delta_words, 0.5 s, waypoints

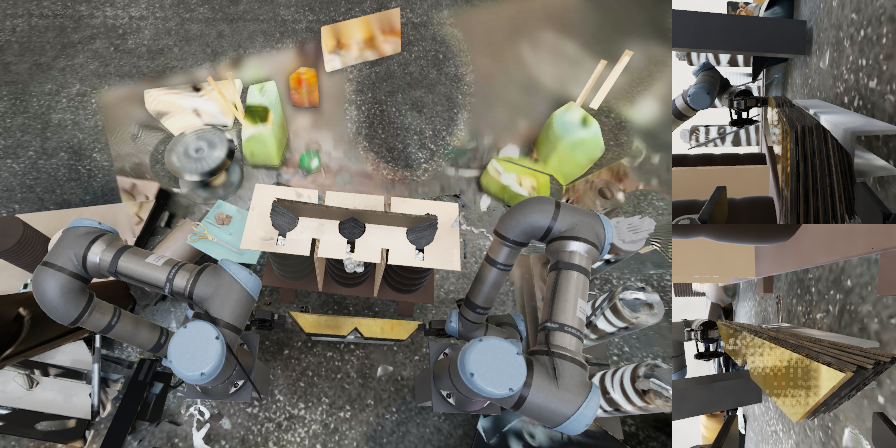R 279 1377 292, -92 39 3, 39 92 -4, 88. L -186 1372 320, 99 14 -3, -14 99 -5, 87. Camera 1061, -1 89 46, 100 1 0

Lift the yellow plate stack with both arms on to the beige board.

R left 2 down 30 away 1 tipnear 1 tipleft 1 L right 11 down 34 tipnear 2 ccw 1 tipright 4 open 1
